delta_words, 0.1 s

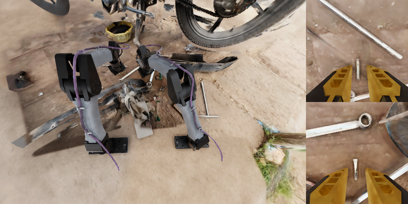R -52 576 440, -20 93 30, 83 0 56, 33. L -256 574 453, -19 94 27, 84 1 54, 27. Camera 589, 2 94 33, 100 -2 0

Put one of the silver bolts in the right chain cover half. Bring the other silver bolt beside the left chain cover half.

R right 1 down 2 near 2 tipnear 1 close 5 L left 1 down 8 near 2 tipnear 1 close 3
